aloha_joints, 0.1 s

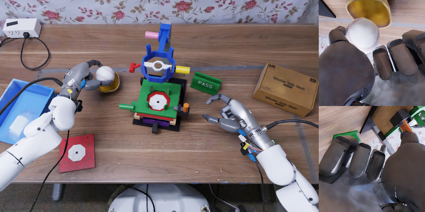R joints -76 -38 -4 -104 -2 12 4, 506 -170 129, 29 85 -44, -93 36 7, 38, tips -49 -136 236, -47 -185 236, -19 -143 134, -1 -140 129, 18 -149 122. L joints 23 51 58 -90 -7 21 17, 683 190 87, 32 -53 -79, 85 52 0, 65, tips -67 128 229, -69 209 228, -29 149 127, -8 150 123, 8 157 114. Camera 149 -4 863, 46 -1 -89, -4 -100 -1
[0.407, 0.894, 1.010, -1.566, -0.120, 0.360, 0.304, 0.69, -0.067, 0.128, 0.229, -0.069, 0.209, 0.228, -0.029, 0.149, 0.127, -0.008, 0.150, 0.123, 0.008, 0.157, 0.114, -1.320, -0.658, -0.078, -1.823, -0.027, 0.208, 0.065, 0.40, -0.049, -0.136, 0.236, -0.047, -0.185, 0.236, -0.019, -0.143, 0.134, -0.001, -0.140, 0.129, 0.018, -0.149, 0.122]

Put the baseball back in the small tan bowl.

[0.431, 0.868, 0.979, -1.542, -0.089, 0.346, 0.309, 0.53, -0.067, 0.128, 0.229, -0.069, 0.209, 0.228, -0.029, 0.149, 0.127, -0.008, 0.150, 0.123, 0.008, 0.157, 0.114, -1.320, -0.658, -0.078, -1.823, -0.027, 0.208, 0.065, 0.42, -0.049, -0.137, 0.236, -0.047, -0.184, 0.236, -0.019, -0.143, 0.134, -0.001, -0.140, 0.129, 0.018, -0.149, 0.122]
